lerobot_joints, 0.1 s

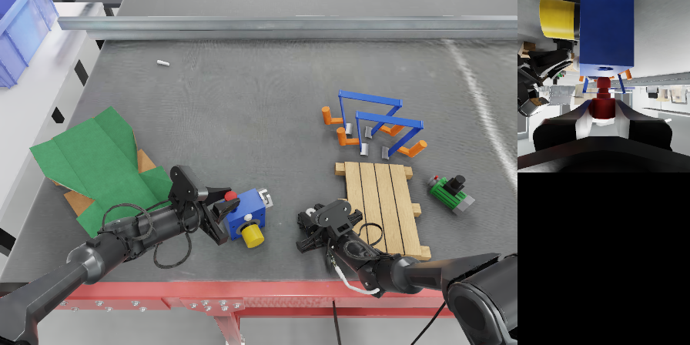R joints 17 95 -22 -7 -45 2, 354 -167 42, 83 36 -43, -40 92 0, 25. L joints -22 95 -50 68 -36 -49, 357 18 145, 48 -80 -35, 86 52 -1, 26. Camera 0 -9 746, 57 -5 -82, -10 -99 -1
{"right_j1.pos": 17.1, "right_j2.pos": 95.3, "right_j3.pos": -22.1, "right_j4.pos": -6.6, "right_j5.pos": -44.6, "right_j6.pos": 1.5, "right_grip.pos": 31, "left_j1.pos": -21.7, "left_j2.pos": 95.3, "left_j3.pos": -50.5, "left_j4.pos": 68.1, "left_j5.pos": -36.4, "left_j6.pos": -49.3, "left_grip.pos": 32}

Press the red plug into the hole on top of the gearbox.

{"right_j1.pos": 17.1, "right_j2.pos": 95.3, "right_j3.pos": -22.1, "right_j4.pos": -6.6, "right_j5.pos": -44.6, "right_j6.pos": 1.5, "right_grip.pos": 0, "left_j1.pos": -21.5, "left_j2.pos": 95.4, "left_j3.pos": -50.7, "left_j4.pos": 68.5, "left_j5.pos": -36.4, "left_j6.pos": -49.6, "left_grip.pos": 0}
